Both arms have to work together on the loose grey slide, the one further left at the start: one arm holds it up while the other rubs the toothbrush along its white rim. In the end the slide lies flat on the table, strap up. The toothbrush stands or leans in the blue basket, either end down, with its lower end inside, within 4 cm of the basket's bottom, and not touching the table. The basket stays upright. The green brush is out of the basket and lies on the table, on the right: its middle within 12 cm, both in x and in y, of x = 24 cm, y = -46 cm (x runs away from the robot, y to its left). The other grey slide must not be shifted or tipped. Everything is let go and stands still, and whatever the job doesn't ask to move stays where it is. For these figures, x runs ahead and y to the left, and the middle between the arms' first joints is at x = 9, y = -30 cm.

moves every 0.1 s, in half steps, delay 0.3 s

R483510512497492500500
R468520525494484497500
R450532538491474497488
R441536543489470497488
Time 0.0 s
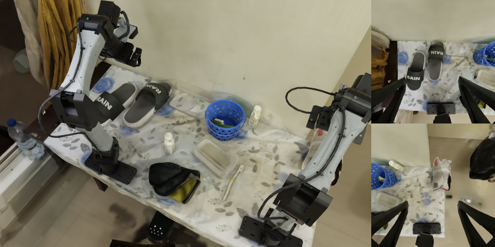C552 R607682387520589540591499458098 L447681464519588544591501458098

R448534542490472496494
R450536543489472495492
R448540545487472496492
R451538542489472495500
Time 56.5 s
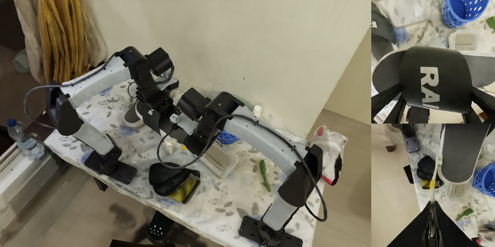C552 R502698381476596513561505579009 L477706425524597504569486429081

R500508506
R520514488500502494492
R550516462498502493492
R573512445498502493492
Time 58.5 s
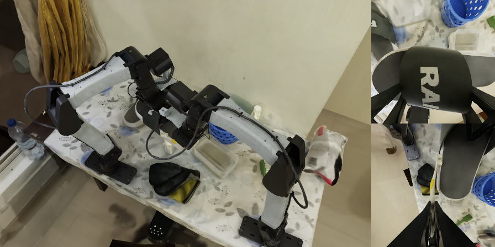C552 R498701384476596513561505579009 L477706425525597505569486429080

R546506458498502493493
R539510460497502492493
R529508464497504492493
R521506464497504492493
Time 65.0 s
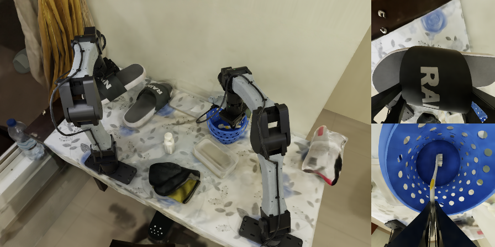C552 R545734427509599493570498571009 L418715468499596527574482565080

R500506497497500500515 L437570517506470506490
L451580514503478506490
L465584513503484506490
L478588512503490506490
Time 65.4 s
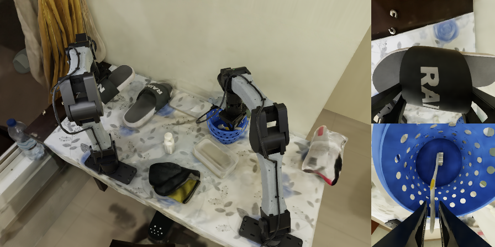C552 R546735427510599492570499571026 L408724469494596527562482576080

L482560510506492506490
R497482500504498507500 L485558505503494506490
R494466500507498513500 L486560500501494504490
R492436500516498521500 L489560495497494503490
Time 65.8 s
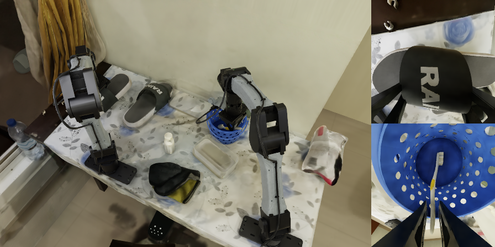C552 R546735427510599491570499571026 L406738469494597525559483579080

R487408499523498528500 L490554487493494502490
R492410500523498525500 L490530493497494503490
R493406490526498525500 L489514497499494504490
R493412476524496524500 L490510493497494503490
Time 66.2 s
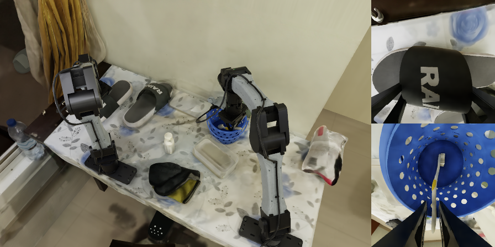C552 R545732427505600494570501571026 L407746468494597524559484579080

R492426473520496522500 L491510489496494504490
R495424479523498519500 L498510490494494503519
R498428482522498518500 L504510493494494503519
R497450489516498512500 L503508491494496503517
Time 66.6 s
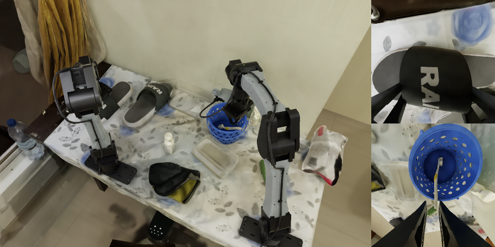C552 R545720423496600503571501571026 L406746468494597525559483579080

R496466496513498510500 L501510490494496503500
R494480500509498508500 L502490472489496503500
R494486500507498507500 L506470453483496500500
R496484501507498507500 L508444449484496502500
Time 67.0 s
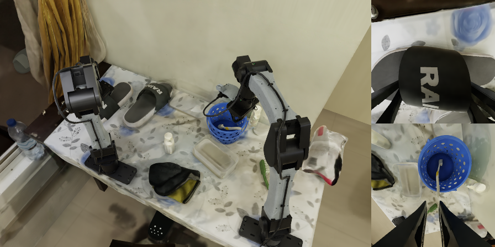C552 R545713421492599509571500570026 L407746469494597525558483580097

R496484501507498507500 L505428455489496503500
R496482504509498506500 L504432462492496503500
R496484504507498504500 L505448460489496503500
R497492503 L504470462486496503500
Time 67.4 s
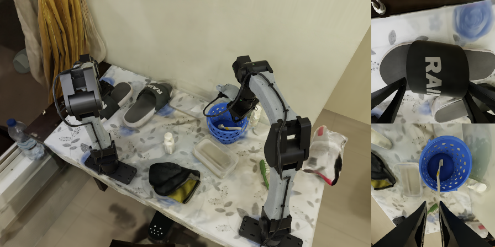C552 R545713421490599509571501570026 L408740465494597523558484580097

L501474470489496503500
L497476480493496504500
L496472487497496506500
L494474492499496504500
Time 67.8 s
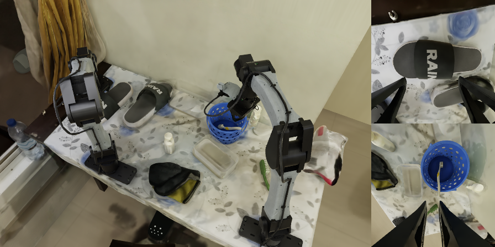C552 R545711421488599512570500571026 L409733463495597522558485580097

L494474492499498504500
L494476492499498504500
L496478490500498506500
L496480490500496506500
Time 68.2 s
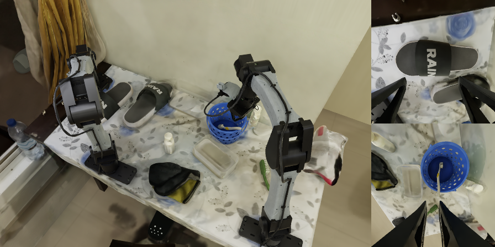C552 R545711421488599512570500571026 L409729463494597523558484580097

L494486489497496506500
L494490492496498504500
L493492490496498504500
L494494489496498504500
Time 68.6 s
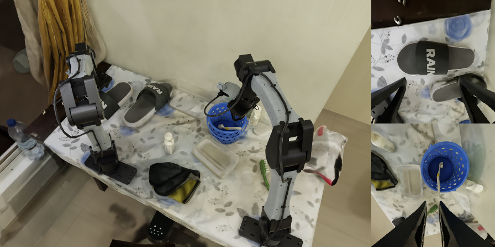C552 R545711421488599512570500571026 L409727463494597525558483580097

L494496489496498504500
L494496489496496504500
L494496492496498504500
L497496494
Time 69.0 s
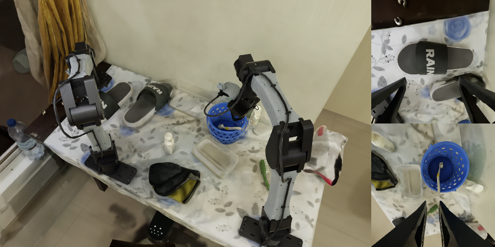C552 R545711421488599512570500571026 L409727463494597525558483580097

L497498497
hold
hold
hold
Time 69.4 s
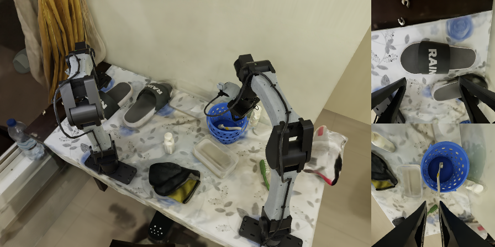C552 R545711421488599512570500571026 L408726462492597523557486581097

hold
hold
hold
hold
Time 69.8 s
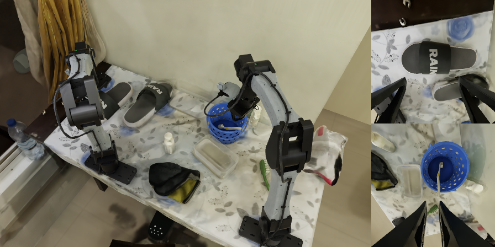C552 R545711421488599512570500571026 L408726462492597523557486581097

hold
hold
hold
hold
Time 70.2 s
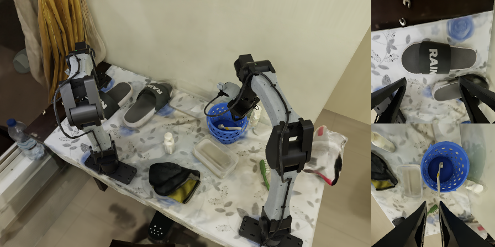C552 R545711421488599512570500571026 L408726462492597523557486581097

hold
hold
hold
hold
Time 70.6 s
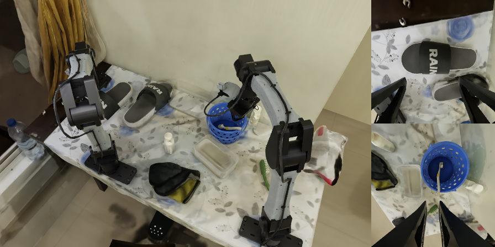C552 R545711421488599512570500571026 L408726462492597523557486581097

done
